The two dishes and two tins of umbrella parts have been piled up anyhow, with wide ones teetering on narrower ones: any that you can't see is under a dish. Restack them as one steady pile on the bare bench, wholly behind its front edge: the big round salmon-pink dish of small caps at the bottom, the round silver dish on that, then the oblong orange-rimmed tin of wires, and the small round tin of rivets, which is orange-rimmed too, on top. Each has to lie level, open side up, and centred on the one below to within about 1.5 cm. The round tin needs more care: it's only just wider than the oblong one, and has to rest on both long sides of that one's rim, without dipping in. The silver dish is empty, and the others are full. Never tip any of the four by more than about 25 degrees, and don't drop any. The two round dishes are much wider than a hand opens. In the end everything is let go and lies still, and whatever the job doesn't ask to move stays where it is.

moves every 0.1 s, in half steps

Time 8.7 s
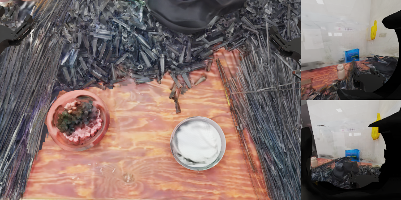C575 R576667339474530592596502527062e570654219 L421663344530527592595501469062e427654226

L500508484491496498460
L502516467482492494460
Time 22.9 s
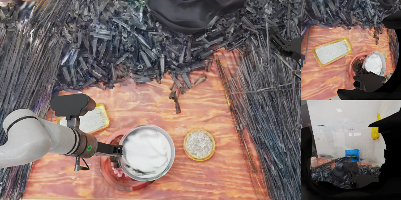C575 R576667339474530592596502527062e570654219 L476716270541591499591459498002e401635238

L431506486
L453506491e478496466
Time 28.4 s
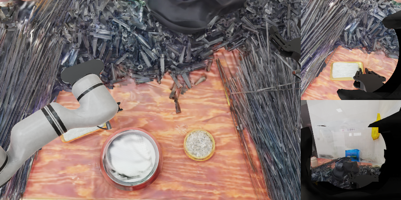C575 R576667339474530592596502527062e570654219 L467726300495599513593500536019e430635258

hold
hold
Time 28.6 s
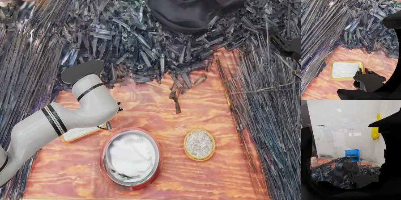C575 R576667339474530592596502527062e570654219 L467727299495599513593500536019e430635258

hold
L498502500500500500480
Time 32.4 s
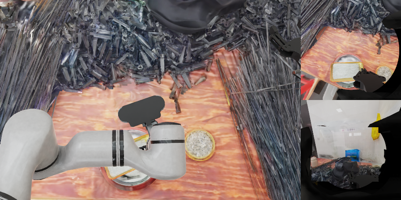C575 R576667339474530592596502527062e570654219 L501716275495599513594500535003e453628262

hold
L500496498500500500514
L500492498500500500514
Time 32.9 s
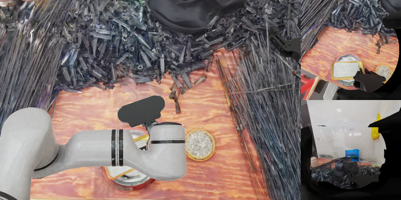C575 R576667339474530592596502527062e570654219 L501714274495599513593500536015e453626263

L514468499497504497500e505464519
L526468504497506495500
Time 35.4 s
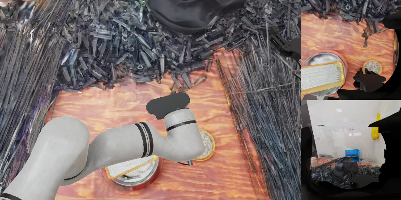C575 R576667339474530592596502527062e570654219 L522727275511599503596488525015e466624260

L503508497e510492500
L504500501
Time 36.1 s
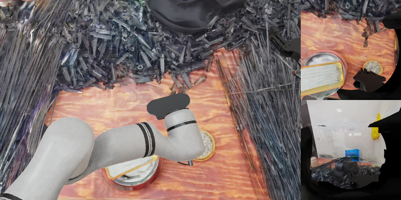C575 R576667339474530592596502527062e570654219 L522728275511599503596488525005e467624259

L500500498500502500493
hold
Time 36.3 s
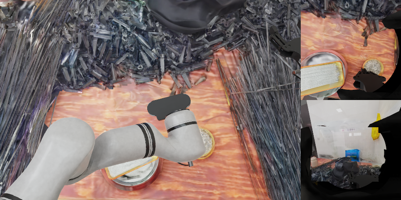C575 R576667339474530592596502527062e570654219 L522728275511599503596488524003e467624260

L500486500
L499474502
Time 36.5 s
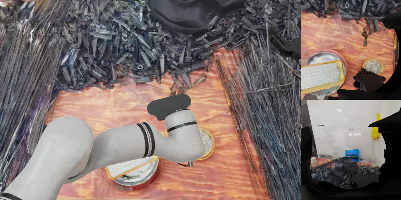C575 R576667339474530592596502527062e570654219 L522727274511599502596488524003e466623260

L495456503
L488444503500498502498e484454528
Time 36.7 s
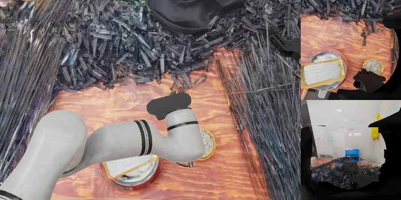C575 R576667339474530592596502527062e570654219 L521722274511599502596489525003e464620263

L479446505e478452530
L473452506
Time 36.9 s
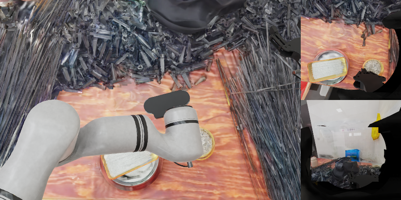C575 R576667339474530592596502527062e570654219 L520717273511599502596489525003e462616266

L462458503
L452464499
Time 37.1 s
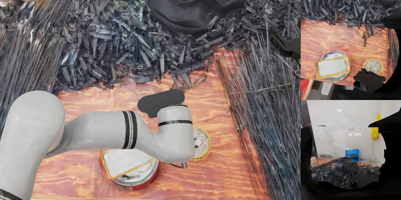C575 R576667339474530592596502527062e570654219 L516712272511599502596489525003e457613268

L440472498500500502498
L434478499
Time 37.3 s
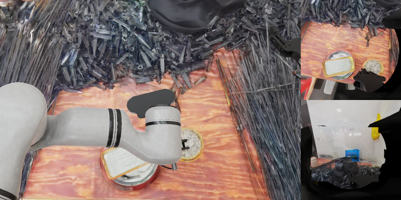C575 R576667339474530592596502527062e570654219 L510710271510599502597490524003e451611270

L423486496
L412492494500498502498
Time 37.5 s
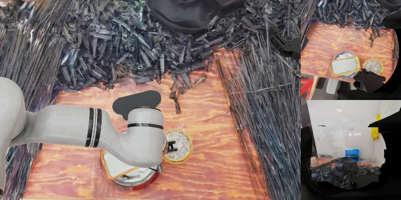C575 R576667339474530592596502527062e570654219 L504709270510599502597490524003e446610271

L401496491
L399498489500498502498
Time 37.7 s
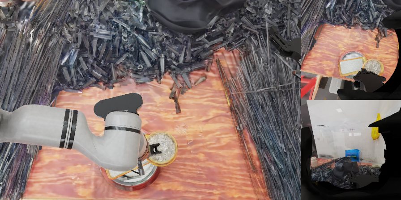C575 R576667339474530592596502527062e570654219 L495708269509600502597491524003e437609272

L403500490
L414500492500498502498e418506483
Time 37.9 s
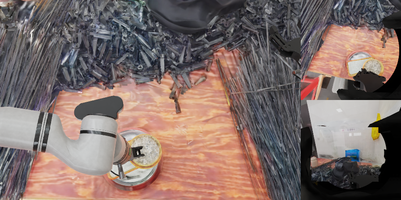C575 R576667339474530592596502527062e570654219 L483708267508600502597492524003e427608270

L437500494e438510482
L453500495
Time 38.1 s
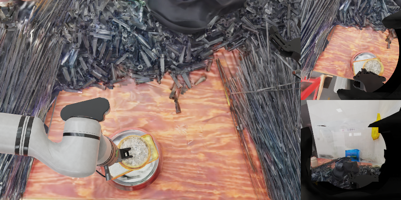C575 R576667339474530592596502527062e570654219 L477708266508600501597492524003e421609269

L477498499
L492500502
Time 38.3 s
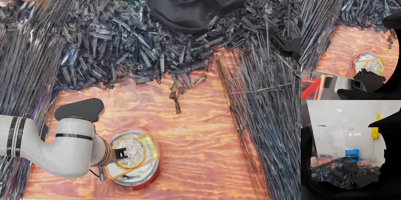C575 R576667339474530592596502527062e570654219 L475708266507600502597492525003e419608268

hold
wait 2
L501508498
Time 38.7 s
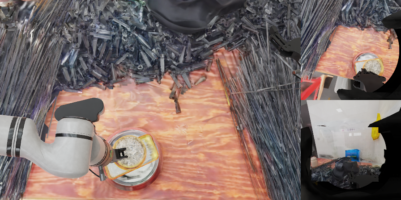C575 R576667339474530592596502527062e570654219 L475709266508600502597492524003e419609268

L501516496
L502516491
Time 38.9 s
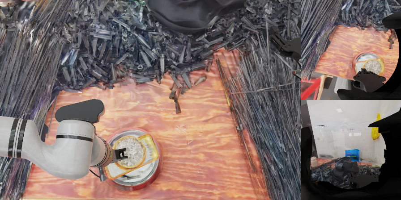C575 R576667339474530592596502527062e570654219 L475710266508600502597492524003e419610268

L503514493
L503514493499500502498
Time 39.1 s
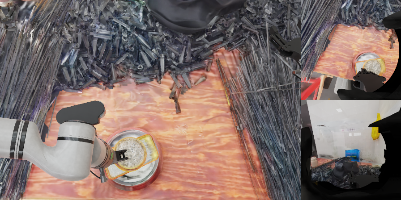C575 R576667339474530592596502527062e570654219 L475711265508600502597492524003e419610267

L501514496
L503512497e499522494
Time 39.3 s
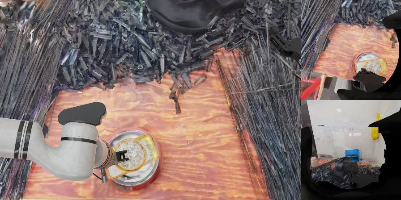C575 R576667339474530592596502527062e570654219 L475713265507600502597493525003e420612267

L502508500e494518493
L499504496
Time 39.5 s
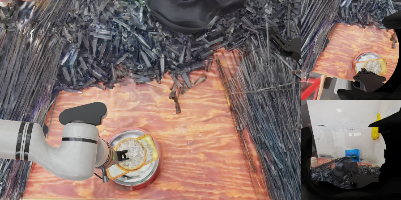C575 R576667339474530592596502527062e570654219 L475713265507600502597493525003e420614267

L499500496
hold
hold
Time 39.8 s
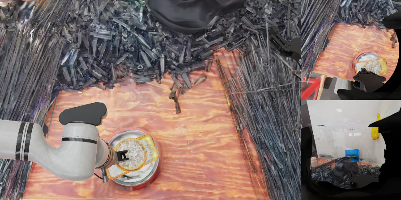C575 R576667339474530592596502527062e570654219 L475713265507600502597493525002e420614267

L500496498500500500514
L500492498500500500512
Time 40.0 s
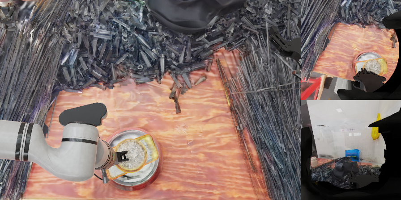C575 R576667339474530592596502527062e570654219 L475713265507600501597493524004e420614267

L498476500500500500509
L496462501
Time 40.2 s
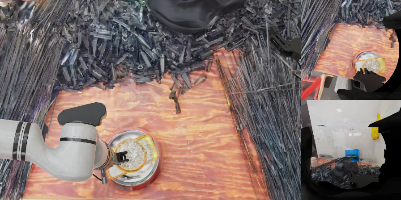C575 R576667339474530592596502527062e570654219 L475710264507600501597493524013e419612267

L489450505
L481444505
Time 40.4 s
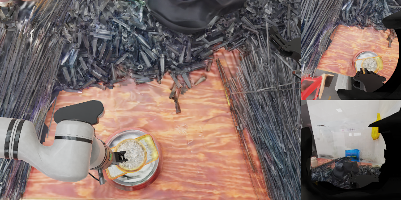C575 R576667339474530592596502527062e570654219 L474705264507600501597493524013e418608267

L466454506
L458464506e455478484
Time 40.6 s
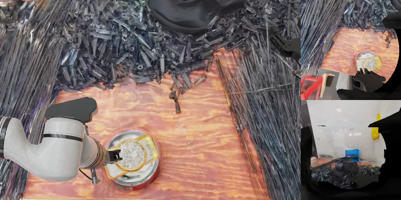C575 R576667339474530592596502527062e570654219 L471700264507600501597493524013e414605267

L442480506e442486473
L431494504
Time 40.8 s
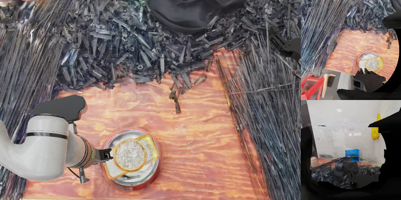C575 R576667339474530592596502527062e570654219 L465699264507600501597493523013e409604264

L433498504
L443498503
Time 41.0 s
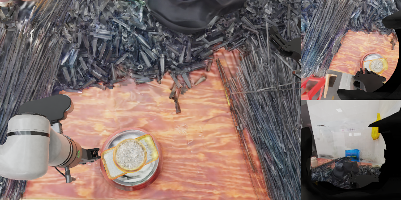C575 R576667339474530592596502527062e570654219 L459699264507600501597493524013e403602261

L468498504
L488498503
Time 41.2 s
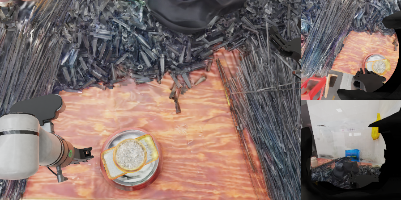C575 R576667339474530592596502527062e570654219 L456699265506600501597494524013e401601259

hold
hold
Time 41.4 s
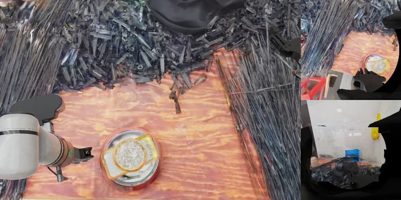C575 R576667339474530592596502527062e570654219 L456699265506600501597493524013e401601259

hold
hold
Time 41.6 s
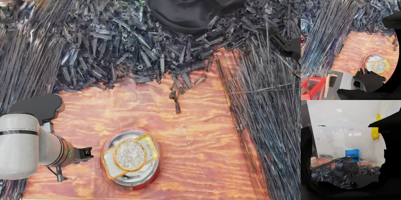C575 R576667339474530592596502527062e570654219 L456699265507600501597493524013e401601259

hold
hold
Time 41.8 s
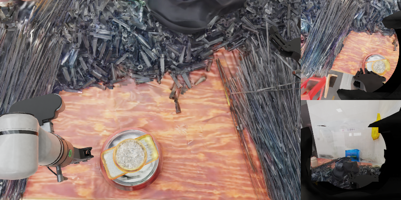C575 R576667339474530592596502527062e570654219 L456698265507600501597493524013e401601259

hold
hold
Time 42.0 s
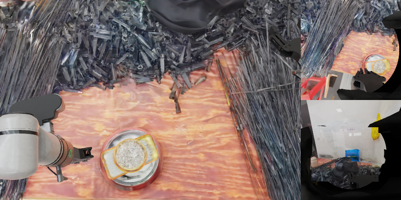C575 R576667339474530592596502527062e570654219 L456698265507600501597493524013e401601259

hold
hold
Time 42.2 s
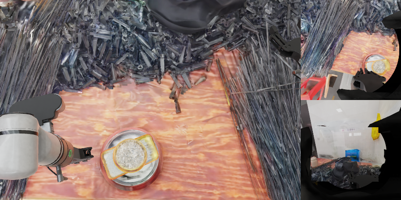C575 R576667339474530592596502527062e570654219 L456698265507600501597493524013e401601259

hold
hold
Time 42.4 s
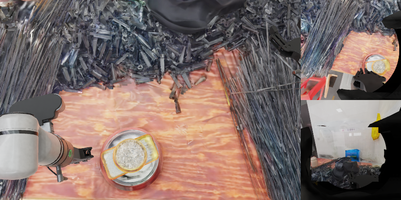C575 R576667339474530592596502527062e570654219 L456698265507600501597493524013e401601259

done
